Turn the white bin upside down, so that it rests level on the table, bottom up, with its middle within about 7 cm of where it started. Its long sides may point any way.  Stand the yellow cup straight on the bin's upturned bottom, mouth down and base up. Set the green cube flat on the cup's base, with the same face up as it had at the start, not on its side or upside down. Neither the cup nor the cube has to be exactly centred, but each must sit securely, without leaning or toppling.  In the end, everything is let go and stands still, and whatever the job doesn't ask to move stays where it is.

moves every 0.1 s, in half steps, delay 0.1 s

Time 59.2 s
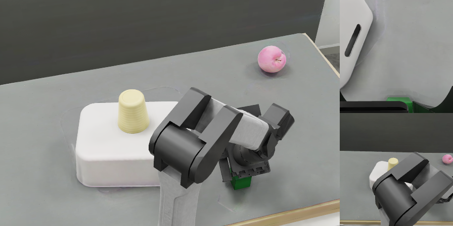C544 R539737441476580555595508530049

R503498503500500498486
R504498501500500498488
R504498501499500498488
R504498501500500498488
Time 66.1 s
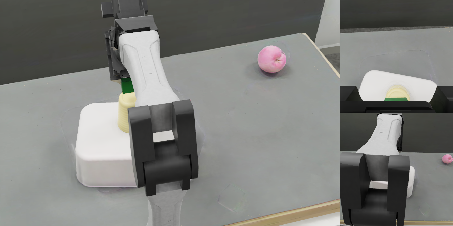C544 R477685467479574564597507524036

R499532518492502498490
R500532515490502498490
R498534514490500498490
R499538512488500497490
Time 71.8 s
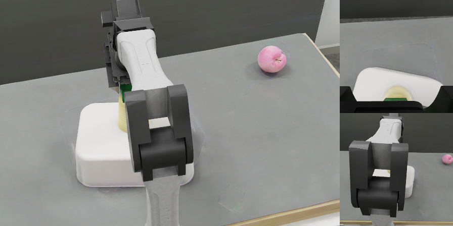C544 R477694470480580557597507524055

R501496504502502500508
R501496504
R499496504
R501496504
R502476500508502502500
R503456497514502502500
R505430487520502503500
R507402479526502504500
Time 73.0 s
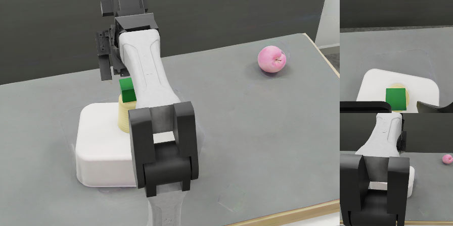C544 R478681464478573565597507525074

R508454469512502501500
R508462475512502503500
R506468483512502503500
R503476486510500502500
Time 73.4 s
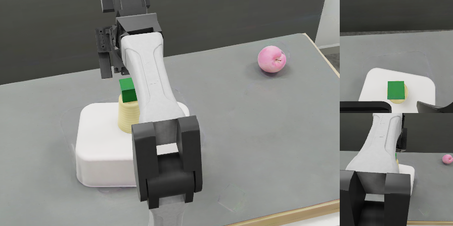C544 R479676461478570568597507525074

R505484489506502501500
R504488491
R504488491
R504488493
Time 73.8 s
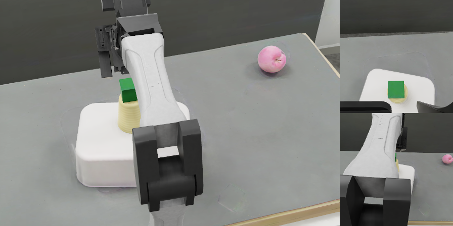C544 R479675460478569568597506525074

R504488493
R504488491
R504488493
R504488493
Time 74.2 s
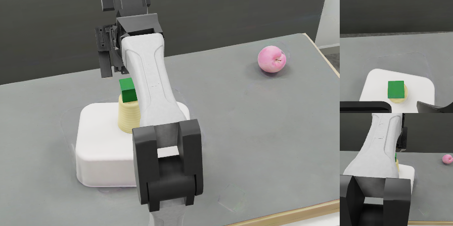C544 R479675460478569568597506525074

R504488491
R504488491
R504488493
R504488493
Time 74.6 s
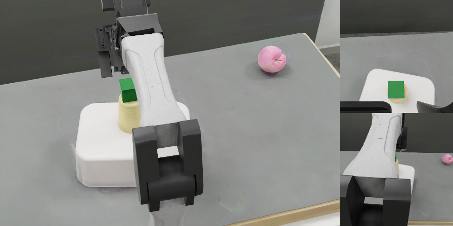C544 R479675460478569568597506525074

R504488491
R504488491
R504488493
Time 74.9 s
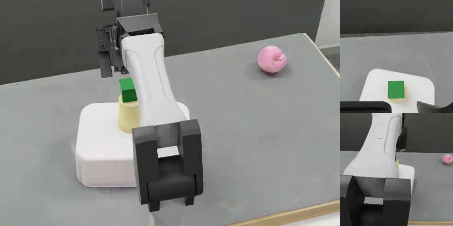C544 R479675460478569568597506525074

R504488493
R504488491
R504488493
R504488491
R504488491
R504488493
done
